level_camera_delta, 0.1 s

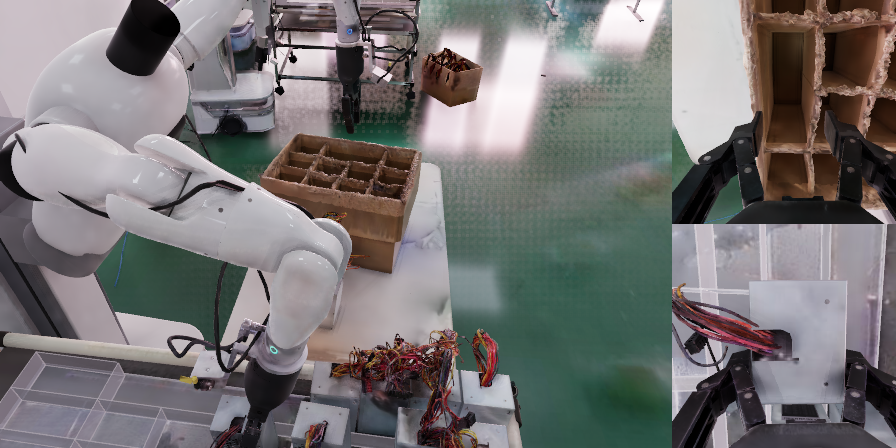R -143 778 392, -29 96 3, 13 1 99, 63. L 50 673 1249, 7 100 -1, -30 1 -96, 56. Camera 1029, 0 64 77, 100 0 0

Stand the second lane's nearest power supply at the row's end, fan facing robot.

R500482499500500500460 L500500500
